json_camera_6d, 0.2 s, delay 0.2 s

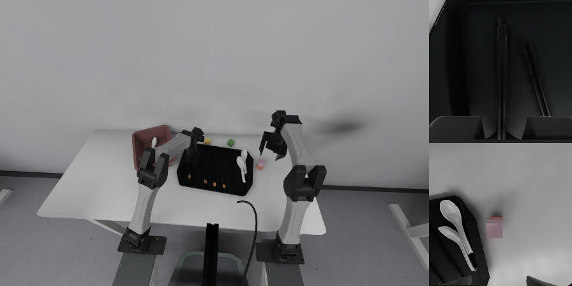R 277 70 866, 1 48 88, 93 31 -19, 74. L -129 135 992, 1 51 86, 98 17 -11, 10. Camera 883, 2 -62 -78
{"right": {"position": [0.277, 0.070, 0.866], "rotation": [0.364, -0.819, 0.443, 0.931, 0.314, -0.185], "gripper": 0.074}, "left": {"position": [-0.129, 0.135, 0.992], "rotation": [0.204, -0.845, 0.495, 0.979, 0.171, -0.112], "gripper": 0.010}}

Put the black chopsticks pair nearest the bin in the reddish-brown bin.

{"right": {"position": [0.277, 0.071, 0.866], "rotation": [0.365, -0.819, 0.442, 0.931, 0.315, -0.185], "gripper": 0.074}, "left": {"position": [-0.136, 0.059, 0.930], "rotation": [0.202, -0.874, 0.442, 0.979, 0.167, -0.118], "gripper": 0.000}}
